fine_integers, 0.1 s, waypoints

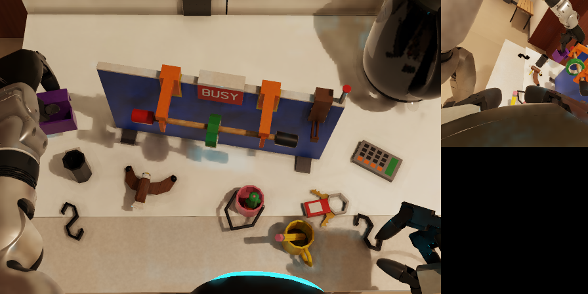R 198 -171 188, -6 95 -32, 88 20 44, 24, tips -30 67 126, -27 99 122, -56 44 54. L 400 309 109, 8 -24 -97, 95 31 0, 20, tips 6 72 130, 3 98 133, 43 41 59. Camera 16 30 871, 40 2 -92, 10 -100 2
19810,-17102,18782,-10536,-18604,-12873,2426,-2989,6731,12623,-2652,9921,12177,-5605,4433,5386,40007,30865,10927,17137,23670,-2232,1980,641,7243,12970,260,9845,13287,4301,4094,5874

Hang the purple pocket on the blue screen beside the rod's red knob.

19828,-17089,18760,-10627,-18700,-12808,3088,-2980,6814,12607,-2624,9837,12154,-5605,4433,5384,40761,30366,22580,18782,22476,-2589,284,641,7244,12970,261,9846,13287,4300,4095,5865
